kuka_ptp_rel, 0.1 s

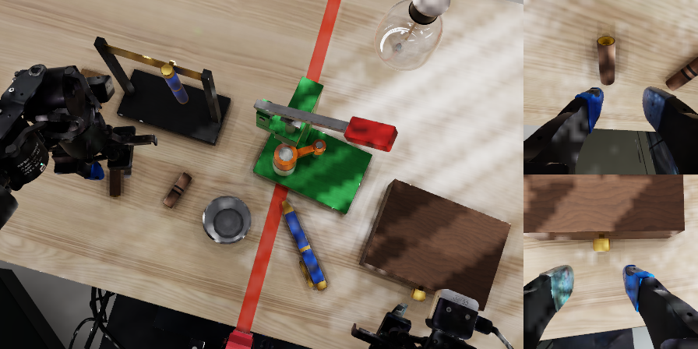R joints -41 13 6 112 15 -5 -35, 172 -220 76, 57 -7 -82, -12 -99 0, 40. L joints -29 -38 37 61 -63 23 81, 248 225 50, -19 -17 -97, 32 -94 10, 33. Camera 135 -21 818, 21 6 -98, 27 -96 0

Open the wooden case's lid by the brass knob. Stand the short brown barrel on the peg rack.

R: GRIP(39.6)
L: PTP_REL {A1 -0.06, A2 -0.01, A3 0.07, A4 0.02, A5 0.01, A6 0.04, A7 0.02}
L: GRIP(32.3)
